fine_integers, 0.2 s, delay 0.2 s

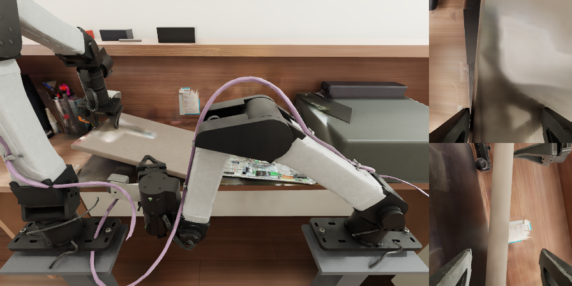R 172 185 67, 92 39 3, 5 -19 98, 55. L 330 356 118, 22 15 -96, 4 -99 -14, 57. Camera -249 2 417, 84 0 -54, 0 -100 0
17225,18465,6654,11494,14092,16578,5457,33037,35562,11756,-29748,-337,-3401,5665

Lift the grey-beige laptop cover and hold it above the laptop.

18722,20524,6602,11271,14069,16972,5434,33769,35012,11558,-30164,-276,-3710,5424
